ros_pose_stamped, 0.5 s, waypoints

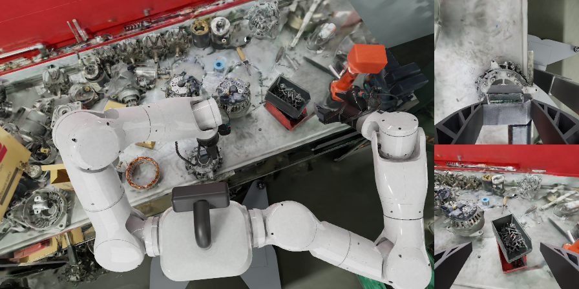R 360 -408 348, 75 31 -58, 38 -92 0, 80. L 302 -31 175, 0 -7 -100, -97 -23 2, 55. Camera -48 -31 1150, 35 -2 -94, -9 -100 -1
right_pose: {position: {x: 0.3597, y: -0.4077, z: 0.3476}, orientation: {x: -0.872, y: -0.172, z: -0.450, w: 0.090}}
right_gripper: {position: 0.0800}
left_pose: {position: {x: 0.3019, y: -0.0305, z: 0.1745}, orientation: {x: 0.785, y: -0.619, z: 0.021, w: 0.028}}
left_gripper: {position: 0.0549}

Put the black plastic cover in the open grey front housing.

left_pose: {position: {x: 0.2485, y: 0.1659, z: 0.1782}, orientation: {x: 0.762, y: -0.647, z: -0.002, w: 0.033}}
left_gripper: {position: 0.0141}
